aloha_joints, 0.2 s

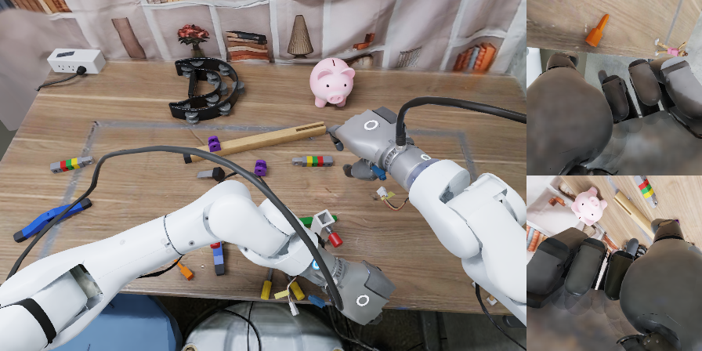R joints -57 -54 -9 -143 -54 -9 48, 501 -142 238, 35 -3 -94, -91 -26 -33, 27, tips -37 -146 233, -36 -182 233, -9 -140 134, 11 -142 126, 27 -153 114. L joints 17 23 63 -109 97 -61 1, 289 -180 77, 40 -26 -88, -43 -90 8, 36, tips -41 147 228, -41 192 229, -13 148 138, 9 151 137, 24 157 119. Camera 111 -3 786, 53 2 -85, 3 -100 0
[0.305, 0.400, 1.099, -1.908, 1.688, -1.069, 0.017, 0.38, -0.041, 0.147, 0.228, -0.041, 0.192, 0.229, -0.013, 0.148, 0.138, 0.009, 0.151, 0.137, 0.024, 0.157, 0.119, -1.000, -0.938, -0.149, -2.487, -0.938, -0.164, 0.830, 0.28, -0.037, -0.146, 0.233, -0.036, -0.182, 0.233, -0.009, -0.140, 0.134, 0.011, -0.142, 0.126, 0.027, -0.153, 0.114]

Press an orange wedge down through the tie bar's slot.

[0.266, 0.338, 1.151, -1.836, 1.756, -1.069, 0.057, 0.37, -0.041, 0.147, 0.228, -0.041, 0.192, 0.229, -0.013, 0.148, 0.138, 0.009, 0.151, 0.137, 0.024, 0.157, 0.119, -1.000, -0.938, -0.149, -2.487, -0.938, -0.164, 0.830, 0.31, -0.037, -0.147, 0.233, -0.036, -0.181, 0.233, -0.009, -0.140, 0.134, 0.011, -0.142, 0.126, 0.027, -0.153, 0.114]
